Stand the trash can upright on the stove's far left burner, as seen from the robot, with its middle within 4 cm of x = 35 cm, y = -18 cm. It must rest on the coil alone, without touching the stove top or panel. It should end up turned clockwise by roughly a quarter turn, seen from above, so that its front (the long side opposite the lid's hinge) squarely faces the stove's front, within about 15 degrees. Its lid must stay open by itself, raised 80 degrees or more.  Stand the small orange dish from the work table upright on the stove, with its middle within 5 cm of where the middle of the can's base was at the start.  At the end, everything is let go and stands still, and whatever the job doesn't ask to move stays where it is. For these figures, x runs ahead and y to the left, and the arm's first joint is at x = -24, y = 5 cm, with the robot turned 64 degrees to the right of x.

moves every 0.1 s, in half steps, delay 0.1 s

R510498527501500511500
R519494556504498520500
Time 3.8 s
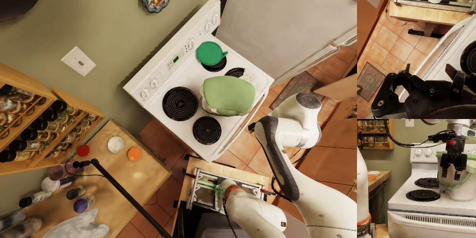C580 R611688266508597478401510508088e587590170

R535490602507498537500
R548486642509498550500
R559486671508498557500
R566488683507496560500
R566488685504494562500
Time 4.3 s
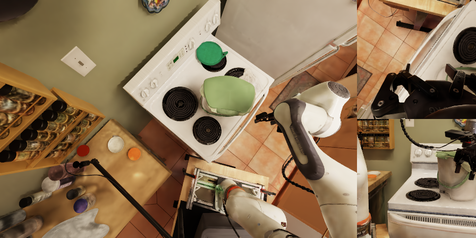C580 R619685288479597485402480507088e594593188

R565488686504492562500
R559484689505490563500
R554480691509490566500
R527476683511490569500
R507468681516490571500
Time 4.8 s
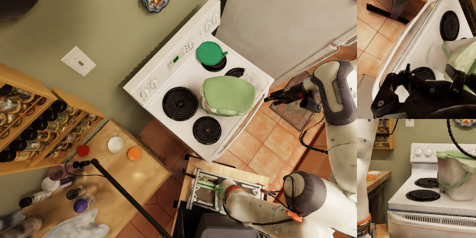C580 R624686315441580487419441507088e609609218

R469450669520488571500
R442430657526488568500
R411414633528490564500
R387412607526492564500
R385430574516494559500
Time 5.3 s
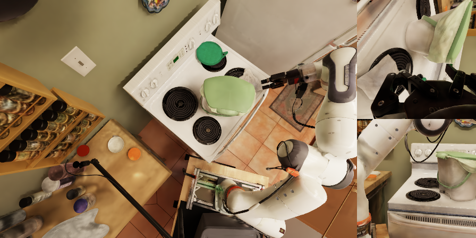C580 R611680337414551491449414496088e621629236

R393450554512494555500
R424466537508496544500
R452472524504498532500
R481474515503500521500
R498474508502500512500
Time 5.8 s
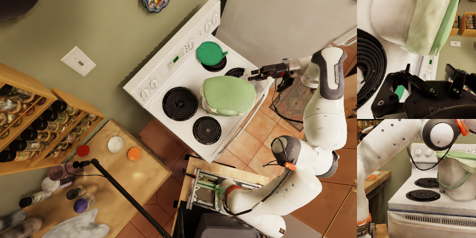C580 R594677344405529491472404490088e621637240

R505474504502500508500
R506476503501500506500
R505478502501500506500
R503480501501500506500
R503484501
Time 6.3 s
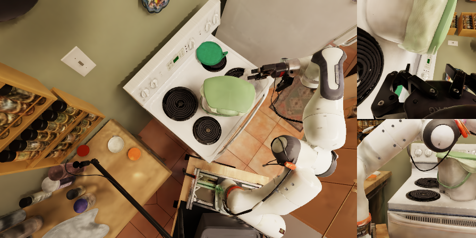C580 R594675345404527492474404489088e622638240

R503490501
R503496501
hold
hold
hold
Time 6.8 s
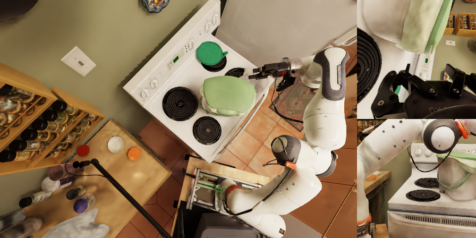C580 R595674345404525492476404489088e622639241

hold
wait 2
R477500495500494500500
R457502492500488500500
R434504488499484498500
R421508488500480496500
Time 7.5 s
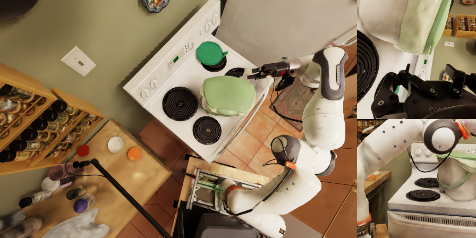C580 R591672344404523488478403488088e621639241

R415512487500478496500
R416514484501478493500
R432518480501480493500
R446518477500482491500
R462518473500484491500
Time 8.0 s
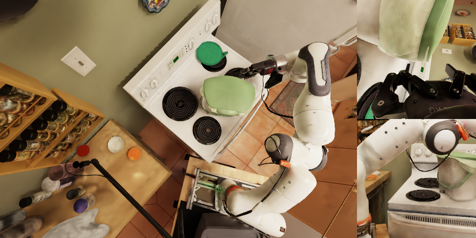C580 R575672341406522476481403486088e616640244

R472516470502486492500
R478512471502488492500
R478508469502488492500
R486496474502490492500
R490482478504494491500
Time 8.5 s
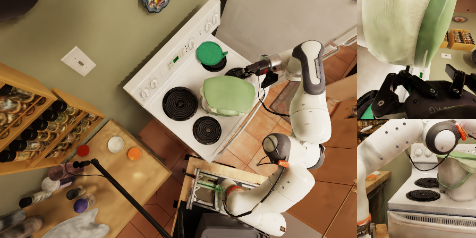C580 R571671339407521471482403486088e614640244

R496472484504496491500
R500464487503496489500
R499450485501496490500
R498440483500498491500
R497424479501498493500
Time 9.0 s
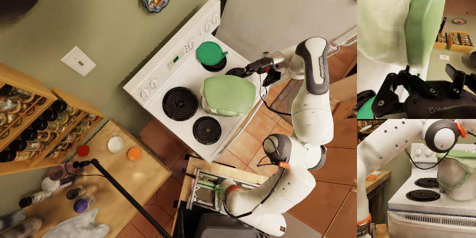C580 R570663338408523470481403484088e614637243

R496410472501498493500
R497398465
R496392463
R495392457
R493394454
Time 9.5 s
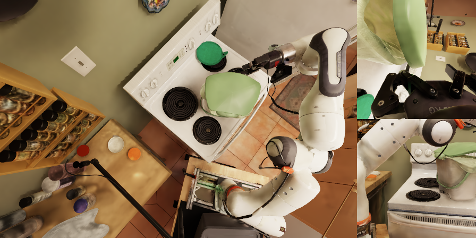C580 R570647334408526469479404483088e613631240

R492398447
R490402439
R488406432
R487410425
R485416417
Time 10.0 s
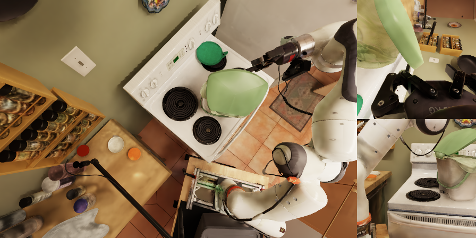C580 R569627325409526468479404482088e612620232

R483422411
R481432403
R480440397496504500500
R478450389496504500500
R478458384496506500500
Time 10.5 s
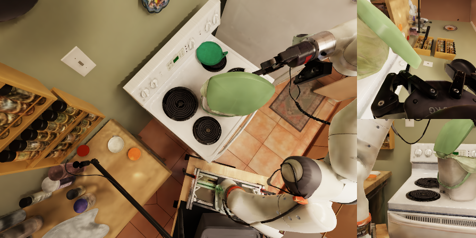C580 R568614312409526467479404483088e609609221

R478468380498506501500
R477476378501506502500
R479488377501506502500
R480496379503508501500
R481504399503508501500
